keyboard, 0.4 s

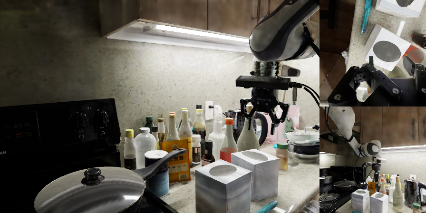R 324 168 647, -2 100 8, -77 -7 64, 63. Camera 396, 0 13 99, 100 3 0

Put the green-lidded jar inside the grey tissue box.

> d83 f1 w78 i3 q25 l2 x1
